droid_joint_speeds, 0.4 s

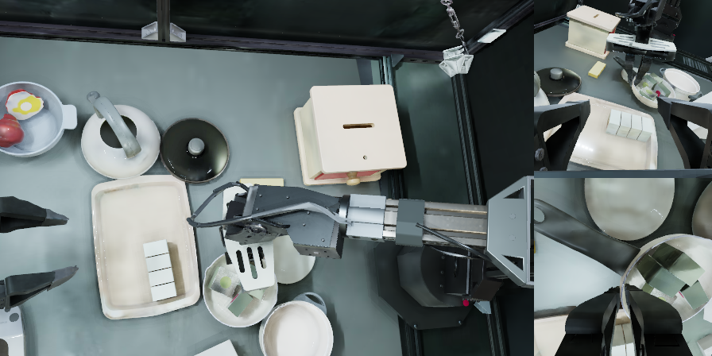R joints -13 10 21 10 61 156, 40 -109 51, -16 -3 -99, -98 -13 17, 2. L joints 6 -27 67 -8 -23 -11, 50 120 177, 14 -94 -30, -93 -23 28, 62. Camera 1 -1 774, 21 -22 -95, -5 -97 22

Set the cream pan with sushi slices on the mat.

[0.01, 0.04, 0.03, 0.01, -0.08, 0.00, 1.00, 0.00, 0.00, 0.00, 0.00, 0.00, 0.00, 0.00]
